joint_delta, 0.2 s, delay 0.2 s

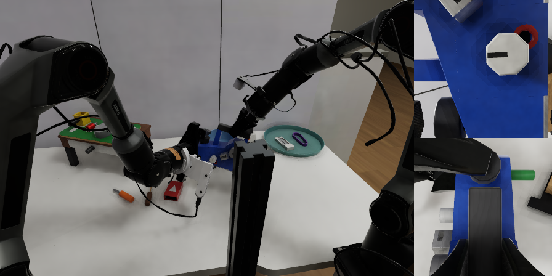R joints 11 98 -65 46 54 -75, 333 -109 185, 10 63 -77, 88 -42 -23, 20. L joints -42 119 -41 -3 -56 98, 352 -24 131, 72 -64 -27, -11 28 -95, 89. Camera -224 70 498, 85 -16 -50, -18 -98 0

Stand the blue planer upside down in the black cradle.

R500500500500500500480 L501504490495507503501
